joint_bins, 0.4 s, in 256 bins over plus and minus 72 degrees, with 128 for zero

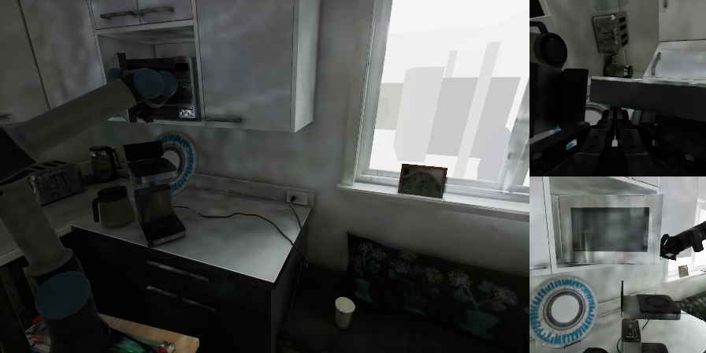R joints -205 -97 74 -58 -24 -189, 503 157 750, 33 85 -41, 16 37 91, 1. Camera -304 -721 868, 87 35 -35, 37 -93 -1

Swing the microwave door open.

134 110 148 98 128 159 0
